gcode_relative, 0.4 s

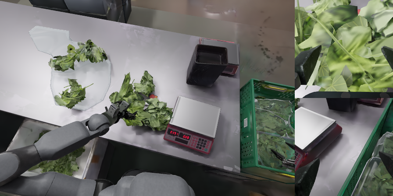R 300 -577 288, 70 39 -59, 48 -88 -2, 88. L 469 179 162, 64 -36 -68, -54 -84 -7, 88. Camera 103 37 1076, 43 5 -90, 12 -99 0

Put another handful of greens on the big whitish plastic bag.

T2 G91 G1 X40.4 Y39.6 Z2.6 A-0.8 B1.7 C-5.2 S88.0
